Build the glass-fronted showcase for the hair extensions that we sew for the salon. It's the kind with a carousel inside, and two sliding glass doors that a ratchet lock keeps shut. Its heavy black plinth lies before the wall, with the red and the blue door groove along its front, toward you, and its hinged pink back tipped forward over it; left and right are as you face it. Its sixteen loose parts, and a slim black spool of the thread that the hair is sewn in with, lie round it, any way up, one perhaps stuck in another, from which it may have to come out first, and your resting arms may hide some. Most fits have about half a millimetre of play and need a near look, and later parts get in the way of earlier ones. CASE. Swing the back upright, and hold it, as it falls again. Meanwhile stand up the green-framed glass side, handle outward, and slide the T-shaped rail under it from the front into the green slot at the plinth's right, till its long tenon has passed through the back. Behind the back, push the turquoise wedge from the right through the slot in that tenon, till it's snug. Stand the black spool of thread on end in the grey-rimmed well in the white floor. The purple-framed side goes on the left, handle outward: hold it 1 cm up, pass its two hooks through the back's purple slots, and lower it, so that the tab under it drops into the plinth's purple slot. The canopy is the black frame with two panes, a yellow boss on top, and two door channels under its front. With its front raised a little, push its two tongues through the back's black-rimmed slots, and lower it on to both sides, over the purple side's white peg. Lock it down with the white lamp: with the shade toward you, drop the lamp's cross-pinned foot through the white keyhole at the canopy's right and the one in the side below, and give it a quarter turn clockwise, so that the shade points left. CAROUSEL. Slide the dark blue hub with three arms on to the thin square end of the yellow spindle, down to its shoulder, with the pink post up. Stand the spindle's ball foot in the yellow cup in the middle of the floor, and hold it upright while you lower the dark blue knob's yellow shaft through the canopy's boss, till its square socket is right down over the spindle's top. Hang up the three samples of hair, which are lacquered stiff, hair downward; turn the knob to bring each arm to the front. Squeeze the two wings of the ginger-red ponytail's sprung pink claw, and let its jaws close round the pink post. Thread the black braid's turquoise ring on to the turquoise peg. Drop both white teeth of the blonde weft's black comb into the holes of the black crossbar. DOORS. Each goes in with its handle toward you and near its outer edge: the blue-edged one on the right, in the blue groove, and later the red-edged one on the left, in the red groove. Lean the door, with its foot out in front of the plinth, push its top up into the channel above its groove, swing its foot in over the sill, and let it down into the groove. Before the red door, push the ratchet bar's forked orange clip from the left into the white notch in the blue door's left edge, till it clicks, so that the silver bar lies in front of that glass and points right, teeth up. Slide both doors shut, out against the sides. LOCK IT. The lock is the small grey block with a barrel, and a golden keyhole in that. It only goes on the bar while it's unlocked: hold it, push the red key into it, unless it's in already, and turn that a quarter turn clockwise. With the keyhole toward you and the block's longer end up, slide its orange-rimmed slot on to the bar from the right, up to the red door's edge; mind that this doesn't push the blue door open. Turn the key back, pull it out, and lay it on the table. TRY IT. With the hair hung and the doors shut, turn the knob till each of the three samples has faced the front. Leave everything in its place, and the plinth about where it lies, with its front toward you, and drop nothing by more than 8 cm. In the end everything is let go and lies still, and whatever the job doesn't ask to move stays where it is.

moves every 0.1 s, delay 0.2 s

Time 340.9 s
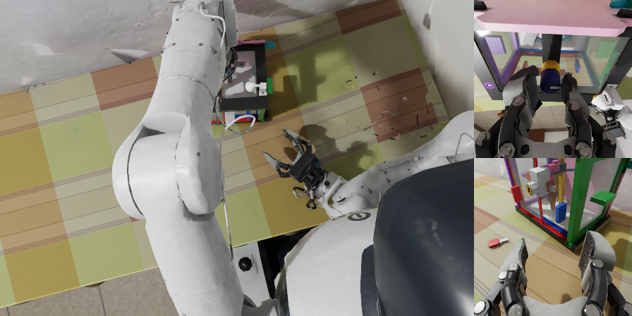C586 R516773281427504569569499573070e617723273 L483747318503600501599497512040e476634253

hold
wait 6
L500486500
L499473500
L497472498505501500500
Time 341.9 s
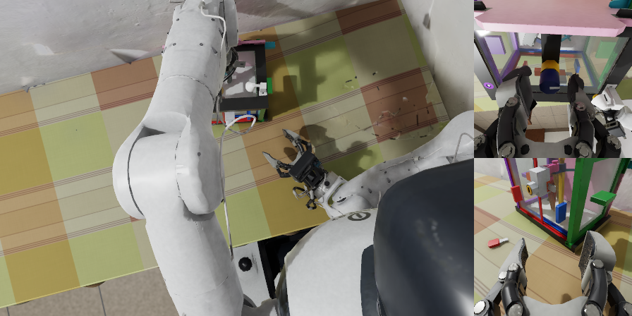C586 R516773281427504569569499573070e617723273 L483745317503600500599497512043e476632251

L496480493508502499500
L494489485511504499509e478476473
L493495482514506500509e474478469
L495498477514506499512
